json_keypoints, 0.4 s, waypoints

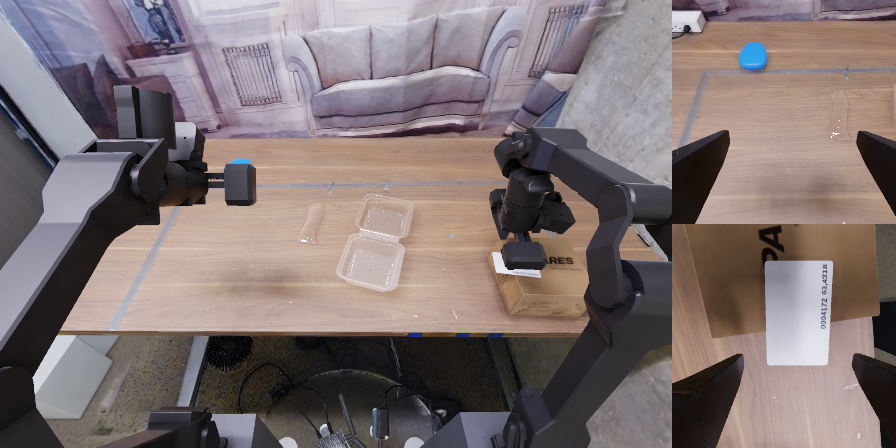R 330 -313 126, -4 -17 -98, -98 18 0, 76. L 355 246 284, 76 -1 -65, -2 -100 -1, 86. Camera -64 31 633, 68 0 -73, -1 -100 -1
{"right": {"points": [333.9, -292.6, 244.1, 376.6, -322.1, 125.9, 282.6, -304.8, 126.2]}, "left": {"points": [263.7, 247.4, 362.0, 353.8, 192.8, 283.9, 356.3, 298.8, 284.6]}}

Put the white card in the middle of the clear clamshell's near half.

{"right": {"points": [331.9, -296.5, 208.1, 371.7, -325.5, 89.9, 283.5, -309.3, 90.2]}}
